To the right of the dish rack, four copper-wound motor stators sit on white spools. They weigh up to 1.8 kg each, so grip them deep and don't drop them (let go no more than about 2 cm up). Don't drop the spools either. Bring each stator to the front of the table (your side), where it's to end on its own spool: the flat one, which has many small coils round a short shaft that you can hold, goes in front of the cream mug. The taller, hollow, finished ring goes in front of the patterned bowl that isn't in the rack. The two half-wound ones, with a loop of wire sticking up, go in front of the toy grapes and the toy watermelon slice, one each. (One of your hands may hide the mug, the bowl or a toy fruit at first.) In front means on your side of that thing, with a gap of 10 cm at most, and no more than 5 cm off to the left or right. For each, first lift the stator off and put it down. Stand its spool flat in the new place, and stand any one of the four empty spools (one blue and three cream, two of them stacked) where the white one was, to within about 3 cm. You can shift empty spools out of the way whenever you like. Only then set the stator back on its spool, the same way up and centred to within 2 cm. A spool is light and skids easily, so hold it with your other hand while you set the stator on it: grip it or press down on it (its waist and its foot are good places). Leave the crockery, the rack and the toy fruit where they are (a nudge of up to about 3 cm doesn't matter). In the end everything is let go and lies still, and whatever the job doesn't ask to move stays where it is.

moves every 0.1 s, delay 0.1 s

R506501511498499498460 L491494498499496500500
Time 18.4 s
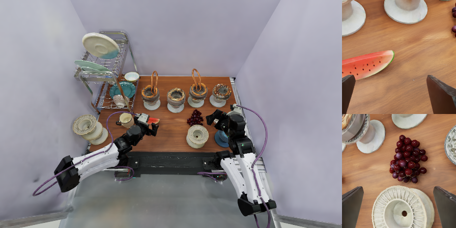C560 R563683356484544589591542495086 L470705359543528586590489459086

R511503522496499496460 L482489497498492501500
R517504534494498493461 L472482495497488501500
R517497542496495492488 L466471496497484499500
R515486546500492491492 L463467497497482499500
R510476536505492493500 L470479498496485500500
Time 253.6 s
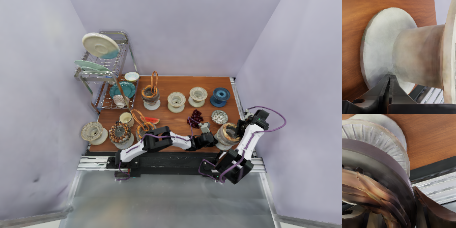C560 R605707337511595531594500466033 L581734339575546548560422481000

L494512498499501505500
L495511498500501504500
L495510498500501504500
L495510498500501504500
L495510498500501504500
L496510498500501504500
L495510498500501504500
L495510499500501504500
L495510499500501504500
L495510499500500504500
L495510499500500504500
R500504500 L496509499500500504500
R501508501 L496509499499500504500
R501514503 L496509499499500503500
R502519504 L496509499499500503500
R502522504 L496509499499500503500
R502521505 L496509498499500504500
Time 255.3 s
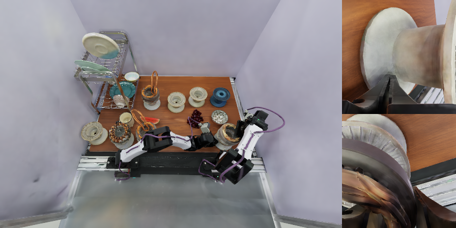C560 R605710337511595530594500466033 L581734339575546548560422481000

R503518506 L496509498499500503500
R503516506 L496509498499500503500
R502512506 L496509499499500504500
R501510505 L496509499499500504500
R500508503 L496509499499500504500
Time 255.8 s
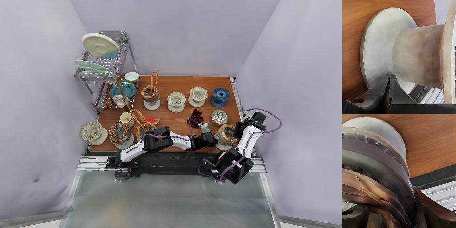C560 R606714338512594531594499466033 L581734339575546548560422481000

R500508503 L496509499499500503500
R499508502499500501525 L496509499500500504500
R499507502499500501525 L496509499499500503500
R499505501499500501523 L496509499499500504500
R501507493495500500500 L496509500499500504500
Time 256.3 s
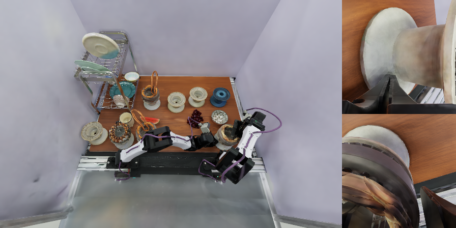C560 R606714341511593536594502466056 L581734339575546548560422481000

R500509487492500500500 L496509499499500503500
R499509486492500500500 L496509499499500503500
R499508487492500500500 L496509498499500503500
R499504488493499500500 L496509498499500504500
R498501490494499500500 L496509498499500504500
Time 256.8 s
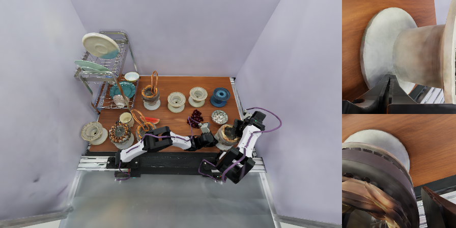C560 R606714341512593535594502465057 L581734339575546548560422481000

R498499492496499501500 L496509499499500503500
R499498496 L496509499499500503500
R499487497501499499500 L496509499499500504500
R500476498503499498500 L496508499499500503500
R500459497507499497500 L501496500500500499500
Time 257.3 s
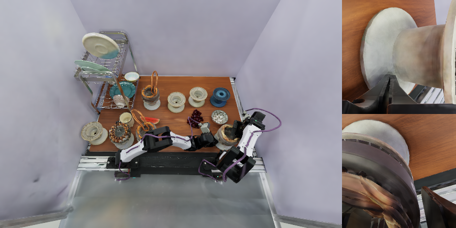C560 R605714339510594531594501465057 L581734339575546548560422481000

R500447496509499496500 L506484501501500495500
R498455494508499497500 L506485501501500495500
R495470494505499499500 L506485501501500496500
R493486493502498502500 L505486501501500496500
R493490495501499502500 L505486501501500496500
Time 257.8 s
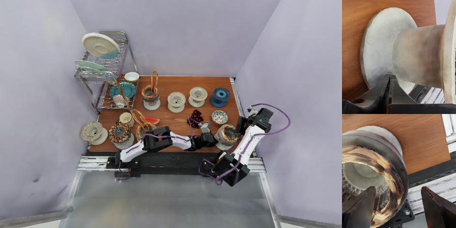C560 R606700339517591539594498465057 L581734339575546548560422481000

R496487497503499501500 L505486501501500496500
R498485499504499500500 L505487501501500496500
R498487500504499500500 L505487501501500496500
R498490500504499500500 L505486501501500496500
R498493500503499500500 L505486501501500496500
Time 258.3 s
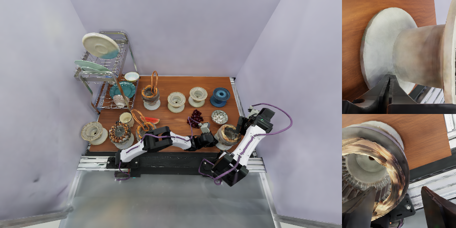C560 R606697338516591539594499465057 L581734339575546548560422481000

R498494500503499500500 L505486501501500496500
R498494500503499500500 L505487501501500496500
R499494500503499500500 L505487501501500496500
R499494501 L505486501501500496500
R500496501 L505487501501500496500
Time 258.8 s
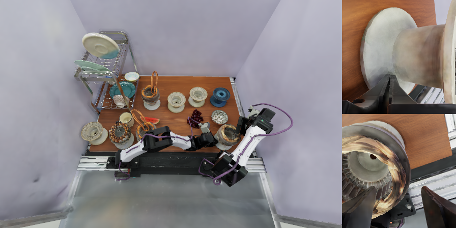C560 R605696338515590540594499466057 L581734339575546548560422481000

R499498501 L505487501501500496500
L505486501501500496500
L505486501501500496500
L505486501501500496500
L505486501501500496500
L505487501501500496500
L505487502501500496500
L505486502501500496500
R498495500503502499500 L496481502502500498500
R496490500506504498500 L486476502503501501500
